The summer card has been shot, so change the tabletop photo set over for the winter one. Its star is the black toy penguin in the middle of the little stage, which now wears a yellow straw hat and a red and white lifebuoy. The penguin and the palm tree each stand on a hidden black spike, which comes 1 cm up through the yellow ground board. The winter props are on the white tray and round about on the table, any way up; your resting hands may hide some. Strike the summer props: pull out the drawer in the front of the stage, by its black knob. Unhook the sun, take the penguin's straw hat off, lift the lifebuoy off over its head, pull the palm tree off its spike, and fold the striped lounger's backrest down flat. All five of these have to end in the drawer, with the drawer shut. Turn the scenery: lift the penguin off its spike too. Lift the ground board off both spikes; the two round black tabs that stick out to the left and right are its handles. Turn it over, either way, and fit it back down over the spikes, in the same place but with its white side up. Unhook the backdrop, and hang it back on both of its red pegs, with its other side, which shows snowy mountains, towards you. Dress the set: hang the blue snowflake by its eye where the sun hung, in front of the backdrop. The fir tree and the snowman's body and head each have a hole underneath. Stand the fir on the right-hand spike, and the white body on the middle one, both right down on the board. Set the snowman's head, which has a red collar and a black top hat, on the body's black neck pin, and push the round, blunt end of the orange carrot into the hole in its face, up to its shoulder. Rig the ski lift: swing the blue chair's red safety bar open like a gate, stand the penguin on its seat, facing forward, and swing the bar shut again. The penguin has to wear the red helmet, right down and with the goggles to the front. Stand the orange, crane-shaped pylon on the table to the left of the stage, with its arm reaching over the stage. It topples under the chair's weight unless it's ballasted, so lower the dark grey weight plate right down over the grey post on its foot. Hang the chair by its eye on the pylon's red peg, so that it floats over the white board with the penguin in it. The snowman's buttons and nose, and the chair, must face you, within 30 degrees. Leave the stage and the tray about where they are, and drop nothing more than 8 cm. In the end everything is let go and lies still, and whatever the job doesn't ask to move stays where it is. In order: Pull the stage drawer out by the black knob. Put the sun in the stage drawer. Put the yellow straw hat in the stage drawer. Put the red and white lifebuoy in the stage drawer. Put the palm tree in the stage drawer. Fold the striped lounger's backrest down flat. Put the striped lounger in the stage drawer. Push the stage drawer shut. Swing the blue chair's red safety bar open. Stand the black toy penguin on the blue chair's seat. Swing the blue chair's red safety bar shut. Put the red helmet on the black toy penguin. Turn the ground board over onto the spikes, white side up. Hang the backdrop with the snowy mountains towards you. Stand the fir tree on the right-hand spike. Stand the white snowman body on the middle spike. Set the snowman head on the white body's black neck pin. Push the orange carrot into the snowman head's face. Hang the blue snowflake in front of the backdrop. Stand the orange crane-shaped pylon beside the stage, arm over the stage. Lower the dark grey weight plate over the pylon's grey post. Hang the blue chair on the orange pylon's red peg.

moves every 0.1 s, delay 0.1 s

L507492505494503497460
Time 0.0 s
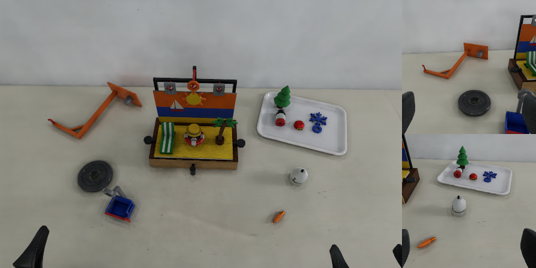C555 R571613274501535594600498499100 L423606282506521598600506493100

L514484509488506493460
L521475516484507490460
L525471521483508489468
L530476524483507490481
L533481526483506491493
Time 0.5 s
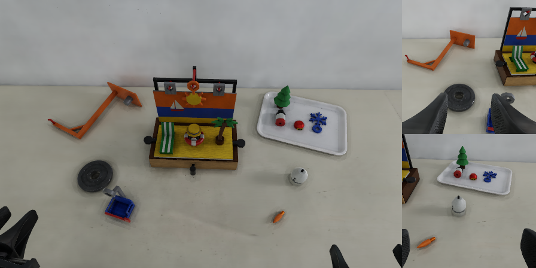C555 R571613274501535594600498499100 L428601286514536592599498486040

L529488521486504493500
L529493521487502496500
L531498522487502497500
L533499523487502498500
L536505522487502499500
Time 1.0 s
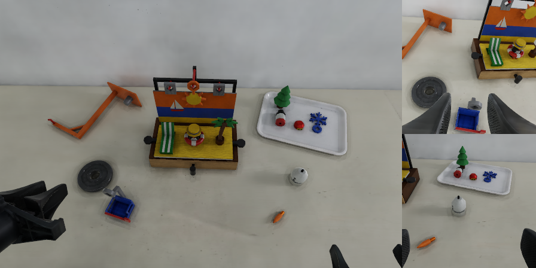C555 R571613274501535594600498499100 L441596295524554581597486480034

L537510520487502500500
L538513519487502501500
L537517517487501502500
L536520515488500503500
L535522514489500504500
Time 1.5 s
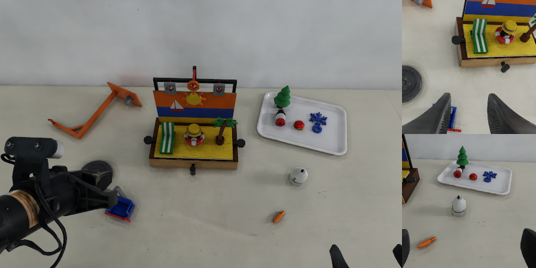C555 R571613274501535594600498499100 L457603303525571566597484480034

L524514510493499503500
L523515510494499503500
L525519511494498504500
L530524513493498505500
L522517509495499504500
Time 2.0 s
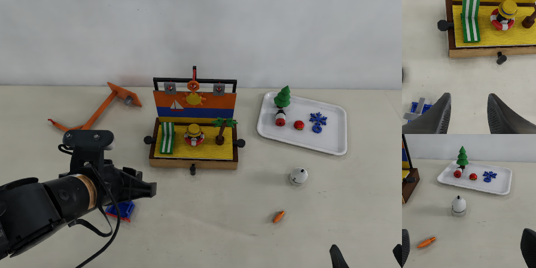C555 R571613274501535594600498499100 L467611307521579558598487482034

L522517510496498504500
L524520513496497504500
L529525516496496505500
L521518511497498503500
L521517511498497503500
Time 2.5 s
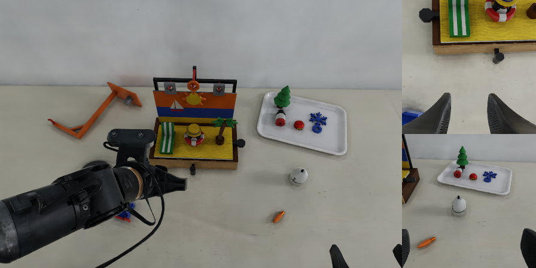C555 R571613274501535594600498499100 L478622312513584552599494486034

L524519514498497503500
L529524517498496503500
L520517512499497502500
L518516511500497502500
L518515512501497502500
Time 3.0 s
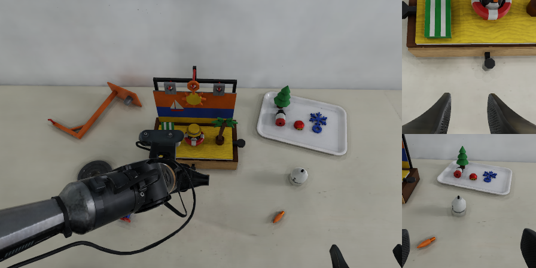C555 R571613274501535594600498499100 L486630317508586550599497490034

L520515513501497502500
L518513511501497502500
L513511509
L509510507
L507508506
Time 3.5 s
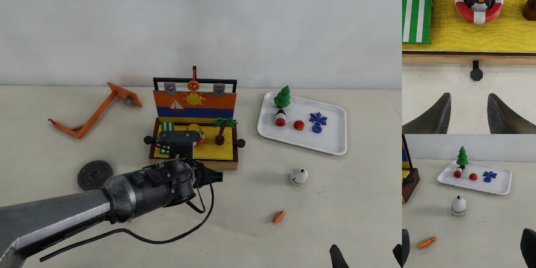C555 R571613274501535594600498499100 L493637322504586550600499494034

L507506506
L507505506
L506505506
L506505506
L506503506501499499500
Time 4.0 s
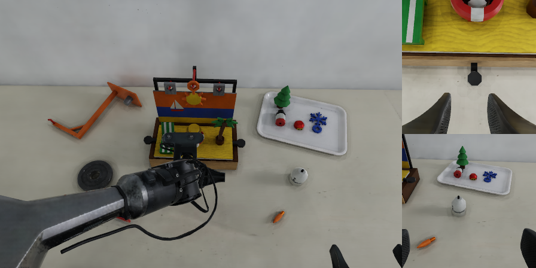C555 R571613274501535594600498499100 L494641323502587550600501494034

L505501505
L504499504
L504498503
L504497503
L504497503
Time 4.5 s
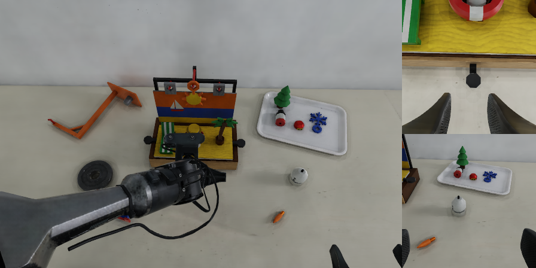C555 R571613274501535594600498499100 L495642324502587550600501495034

L503498502
L502499501
hold
hold
L501506503
L502513507501500500500
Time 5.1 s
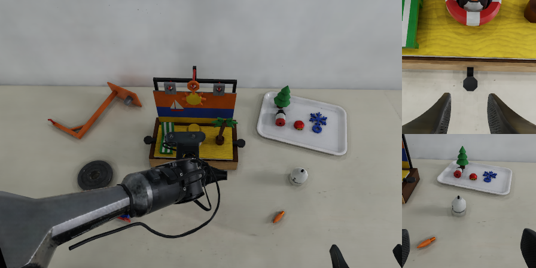C555 R571613274501535594600498499100 L495641325503586551600500495034

L501517509
L500517510
L499512508
L499509508
L499507507
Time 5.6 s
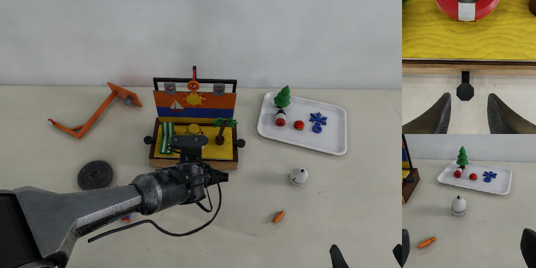C555 R571613274501535594600498499100 L497648327503586551600500494034

L499507506
L498507505
L498506505
L498506505
L498505505
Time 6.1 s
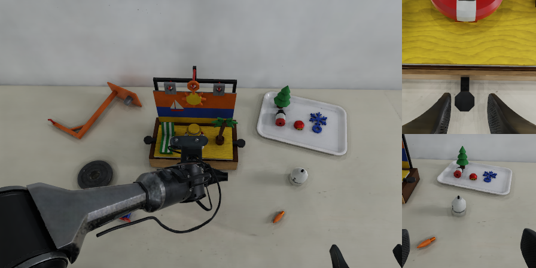C555 R571613274501535594600498499100 L497651329503586551600500494034

L498504504
L498502503
L498500502
L498499501501500500495
L498499501501500500495
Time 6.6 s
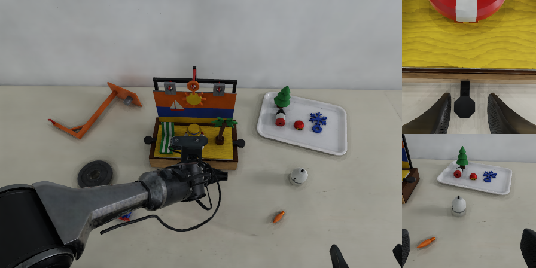C555 R571613274501535594600498499100 L497652330503586551600500494033

L498500501500500500492
L498501499500500500492
L498501499500500501492
L499501498500500501492
L499500499500500500492
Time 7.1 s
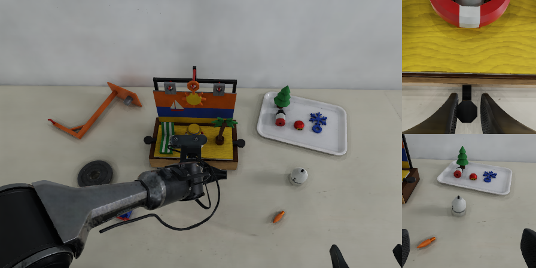C555 R571613274501535594600498499100 L496652331503585552600499495020

L499500499500500500492
L501500498500500500493
L500500499500500500495
L500500499500500500495
L500500499500500500506
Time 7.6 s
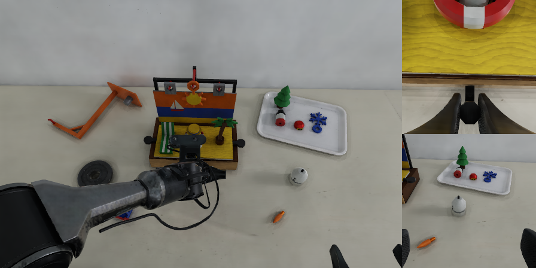C555 R571613274501535594600498499100 L496652331503585552600500495016

hold
hold
hold
L500500487
L500501476
L500501468
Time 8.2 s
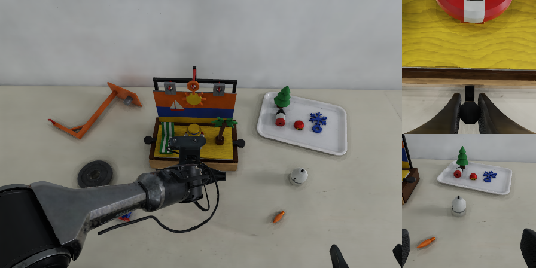C555 R571613274501535594600498499100 L496652329503585552600500495016

L500501466
L500501466
L500501466
L500501468
L501501472
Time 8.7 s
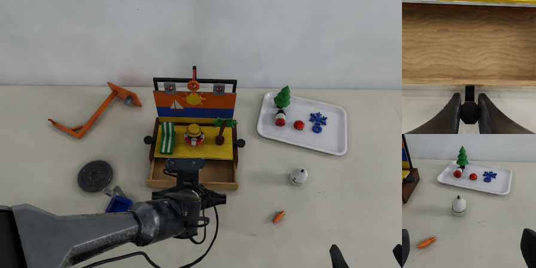C555 R571613274501535594600498499100 L495652315503585552600499495016

L502501477
L502501485
L502501488
L502501488
L502501488
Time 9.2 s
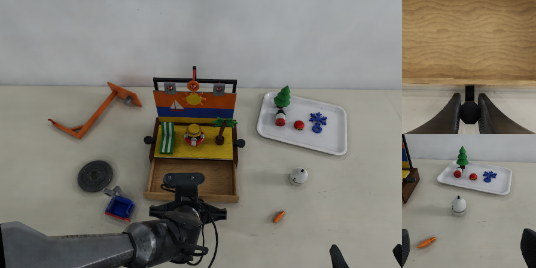C555 R571613274501535594600498499100 L495652307503585553600499495016

L502501488
L502501489
L502501489
L502501489
L502501492
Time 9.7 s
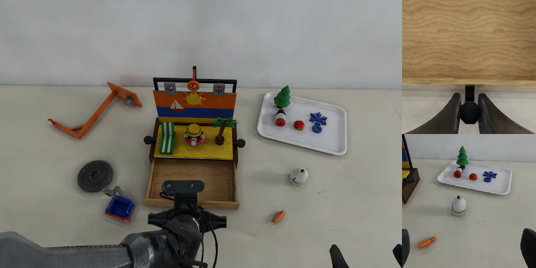C555 R571613274501535594600498499100 L495652303503585553600499495016

L502501496
L502501498
L502501498
L502501498
L502501498
L502500498
L502501499
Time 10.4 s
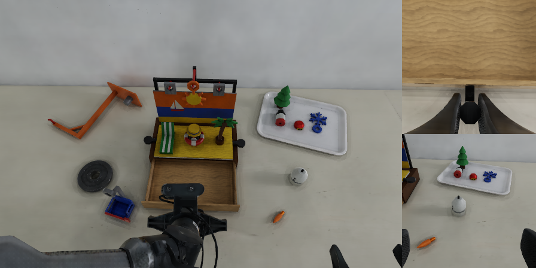C555 R571613274501535594600498499100 L495652302503585553600499495016

hold
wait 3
L501500500499501500518
L502500500499501500518
L501500501499500500510
L498499502
